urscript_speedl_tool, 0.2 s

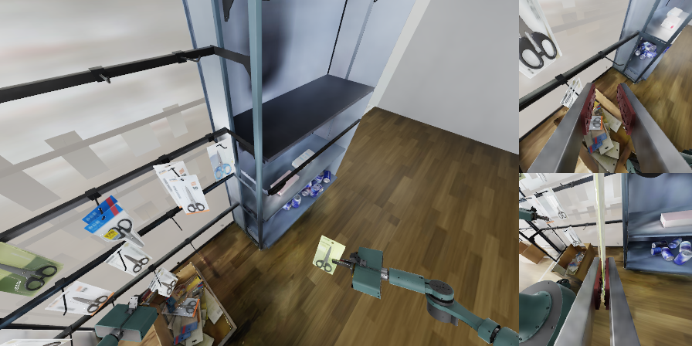R 288 717 212, -78 46 41, 55 20 81, 2. L -415 804 122, 12 58 80, 99 -9 -8, 21. Base. Camera 1383, 0 73 68, 100 0 0

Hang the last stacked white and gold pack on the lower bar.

speedl(in_tool([0.000, 0.000, 0.000, 0.00, 0.00, 0.00]), a=5) # right
rq_move(255) # right
speedl(in_tool([0.194, -0.066, -0.170, 0.49, 0.25, -0.15]), a=5) # left
rq_move(190) # left
set_base([0.000, 0.000, 0.00])
